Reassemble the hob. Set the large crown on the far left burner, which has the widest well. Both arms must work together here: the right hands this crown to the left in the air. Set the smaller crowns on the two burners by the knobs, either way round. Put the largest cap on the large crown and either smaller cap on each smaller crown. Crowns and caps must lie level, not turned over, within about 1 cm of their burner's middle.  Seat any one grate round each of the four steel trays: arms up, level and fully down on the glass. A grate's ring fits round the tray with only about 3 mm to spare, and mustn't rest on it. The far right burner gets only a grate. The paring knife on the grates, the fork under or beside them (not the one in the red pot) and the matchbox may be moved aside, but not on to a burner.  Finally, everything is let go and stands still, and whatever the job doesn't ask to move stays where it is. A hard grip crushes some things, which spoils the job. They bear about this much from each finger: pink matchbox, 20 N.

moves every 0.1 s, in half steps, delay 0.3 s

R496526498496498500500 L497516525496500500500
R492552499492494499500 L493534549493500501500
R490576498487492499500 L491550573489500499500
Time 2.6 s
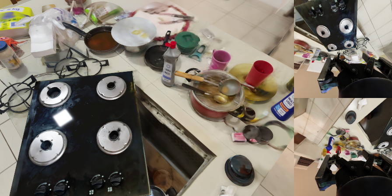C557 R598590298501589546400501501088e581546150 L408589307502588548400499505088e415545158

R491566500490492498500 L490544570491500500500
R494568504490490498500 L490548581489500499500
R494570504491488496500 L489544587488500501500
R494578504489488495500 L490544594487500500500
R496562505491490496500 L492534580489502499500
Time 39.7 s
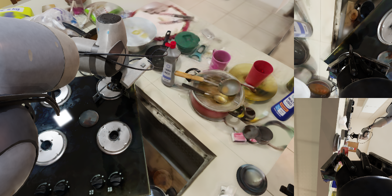C557 R611667273422506562487401494050e627554258 L474667370500600500441500419004e443545269

R494562480489500515500 L497502497
R491552481489498510500 L497502497
R492542479490496507500 L497502497
R493536477490498507500 L497502497
R493536477491498505500 L497502497
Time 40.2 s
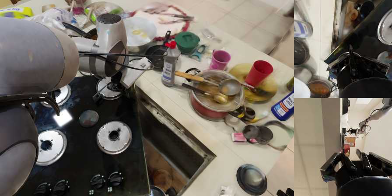C557 R612677273425499566498400496050e637567259 L474667370500600500441500419004e443545269

R494536475489500504500 L497502497
R492538474489500504500 L497502497
R492536474489498504500 L497502497
R492532474489498504500 L497502497
R493528473489498504500 L497502497
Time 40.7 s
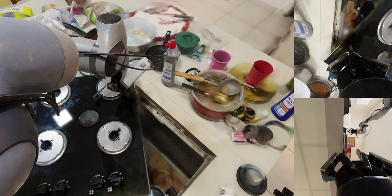C557 R612679274425498566498400495050e638571260 L474667370500600500441500419004e443545269

R493526473489498504500 L497502497
R493524473489498504500 L497502497
R493522473489498504500 L497502497
R492520474489498504500 L497502497
R494514480491498505500 L497502497
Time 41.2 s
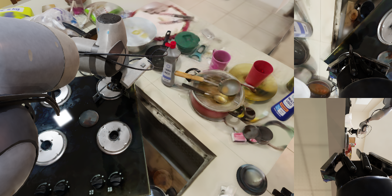C557 R612681273425499566498400496050e639573260 L474667370500600500441500419004e443545269

R495506487494498504500 L497502497
R497498492497496503500 L497502497
R497494497 L497502497
R498492499 L497502497
R500494500 L497502497
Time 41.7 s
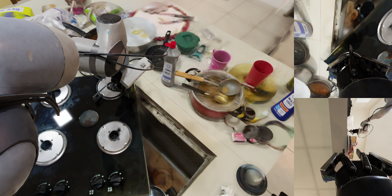C557 R611684270426500567500400500050e640575260 L474667370500600500441500419004e443545269

R499494502 L497502497
R499494502 L497502497
R499494502 L497502497
R499494502 L497502497
R499494502 L497502497
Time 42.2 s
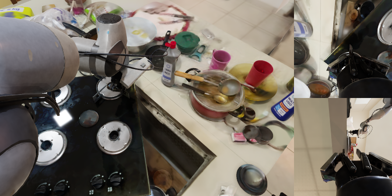C557 R611684270424500566500400500050e640575260 L474667370500600500441500419004e443545269

R499496502 L497502497
R499496502 L497502497
L497502497
L497502497
R496498498 L497502497
R496500498 L497502497
L497502497
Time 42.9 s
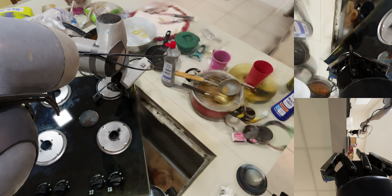C557 R612683271424500565500400500050e640574260 L474667370500600500441500419004e443545269

L497502497
L497502497
L497502497
L497502497
R502500501500500500495 L497502497500502500540
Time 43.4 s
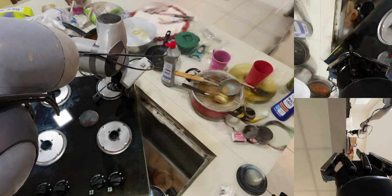C557 R611683270425500566500400500050e640574260 L474667370500600500441500419004e443545269

R500500500500500500495 L497502497500502500540
R500500500500500500495 L497502497500502500540
L500498496497502501534
L503494497497502501523
L505494498497502501511
L505494498
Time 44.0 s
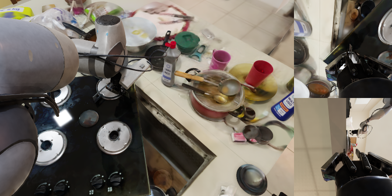C557 R611683270425500566500400500045e640574260 L473668370500600501441500419044e443545269

L505494498
L505494498
L503494497
L503496499
hold
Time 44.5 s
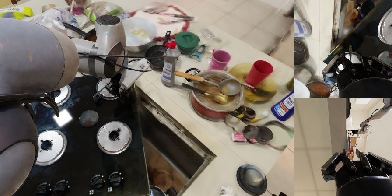C557 R611683270425500566500400500045e640574260 L473668370500600500440500420050e443545269

hold
R490500508 L498472499
R477500516 L497442501
R467502524 L498414499
R471502524 L495418498
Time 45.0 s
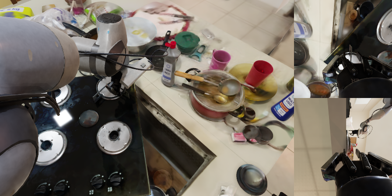C557 R611683271424500565500400500045e640573260 L474666370500600499440499420050e443544269

R472502527 L496420480509506489500
R477504531 L498428466517510477500
R478504534500506496500 L498448451522516466500
R477506536499506497500 L500462438526518457500
R485506528499506497500 L496474432529518456500
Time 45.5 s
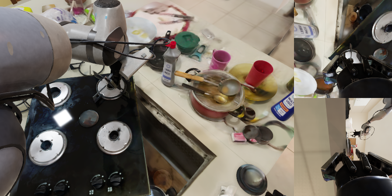C557 R605683273423498564502400499045e638573261 L476655371504600501438503421050e440540265

R493506521499506497500 L494478431529518456500
R500506515497506497500 L494478431531516457500
R503506512497506497500 L494476436532516459500
R502504510 L492476439531516461500
R502502505 L490476440530516463500
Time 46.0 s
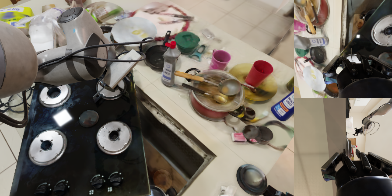C557 R602683276423499564501400499045e637571262 L479651364535593513435534432050e432532256

L489476442530516463500
L488476444530516463500
L492476441528518462500
L492476441528518462500
L492476441526516461500
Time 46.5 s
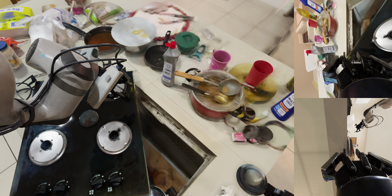C557 R602683277425500566500400500045e636571263 L482648356562575524442564449050e427528251

L492476439526516461500
L493478438525516461500
L492480439525516461500
L492484439525516459500
L493490442525516459500
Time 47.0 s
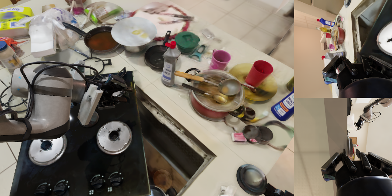C557 R603683277425501566500400501045e636571263 L484644348583550525458586469050e422528251

L494498445522514462500
L497508453518512466500
L498512462514510474500
L500514467510508478500
L498512471508506482500
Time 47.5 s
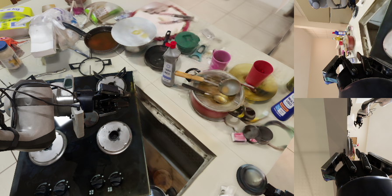C557 R603683277425501566500400501045e636571263 L485638339596518519483598491050e419529255

L499510473507506484500
L499510473507506484500
L499512473506508483500
L497516479503506488500
L495520482498504495500
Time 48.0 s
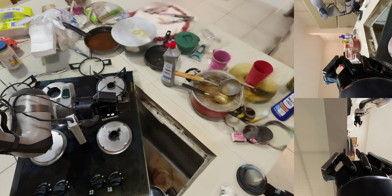C557 R603683277425501566500400501045e636571263 L486637335599504516496600499050e417533261

L493520486
L493516486
L494514484
L494514484
L495514482
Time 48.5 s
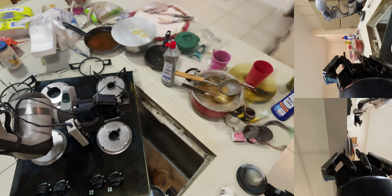C557 R603683277425500566500400501045e636571263 L486637334599499515501600501050e416535264

L497514483
L498510486
L500504491
L502500495
L503496497
L503496499
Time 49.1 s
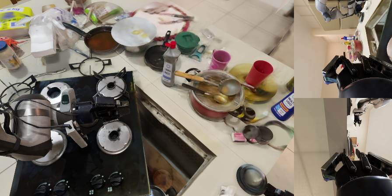C557 R602683277425500566500400500045e636571263 L485639332599500514500600500050e416535264

hold
hold
hold
R500500500500500500460
R500500500500500500460
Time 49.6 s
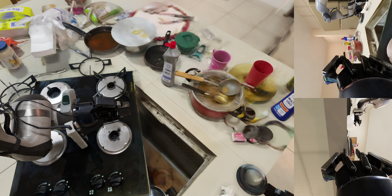C557 R602683277425500566500400500045e636571263 L486639332599500513500600500050e416535264

R500500500500500500460
R500500500500500500472
R500500500500500500480
R500500500500500500480
R500500500500500500480
